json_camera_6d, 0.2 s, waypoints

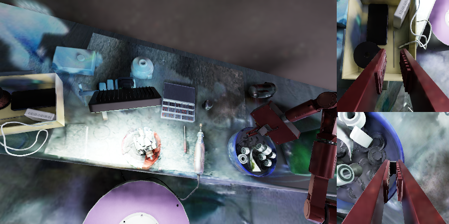R 375 95 732, -39 44 81, -61 -78 14, 7. L -573 -24 414, 24 22 95, 27 92 -28, 17. Base. Head -20 72. Camera 744, 22 -34 -91
{"right": {"position": [0.375, 0.095, 0.732], "rotation": [-0.690, 0.437, -0.577, -0.608, -0.782, 0.136], "gripper": 0.007}, "left": {"position": [-0.573, -0.024, 0.414], "rotation": [0.934, -0.319, -0.161, 0.267, 0.922, -0.282], "gripper": 0.017}, "base": [0.000, 0.000, 0.000], "head": [-0.349, 1.249]}

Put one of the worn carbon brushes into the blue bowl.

{"right": {"position": [0.385, 0.096, 0.737], "rotation": [-0.690, 0.437, -0.577, -0.608, -0.782, 0.136], "gripper": 0.003}, "left": {"position": [-0.573, -0.023, 0.414], "rotation": [0.933, -0.324, -0.155, 0.272, 0.919, -0.285], "gripper": 0.016}, "base": [0.000, 0.000, 0.000], "head": [-0.348, 1.248]}
